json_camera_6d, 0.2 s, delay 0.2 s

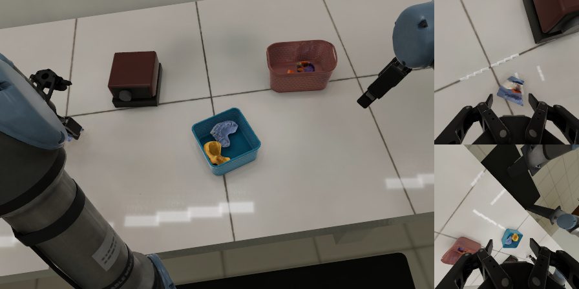R 292 -94 690, -36 55 76, -62 47 -63, 87. L -427 -31 1006, 9 40 91, 96 22 -19, 86. Camera 866, -6 -51 -86
{"right": {"position": [0.292, -0.094, 0.690], "rotation": [0.697, 0.696, -0.172, -0.621, 0.467, -0.629], "gripper": 0.087}, "left": {"position": [-0.427, -0.031, 1.006], "rotation": [0.276, -0.891, 0.360, 0.957, 0.218, -0.193], "gripper": 0.086}}

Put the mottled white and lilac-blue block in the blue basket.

{"right": {"position": [0.292, -0.094, 0.690], "rotation": [0.697, 0.697, -0.171, -0.621, 0.466, -0.630], "gripper": 0.088}, "left": {"position": [-0.427, -0.029, 1.011], "rotation": [0.275, -0.891, 0.361, 0.957, 0.217, -0.192], "gripper": 0.046}}
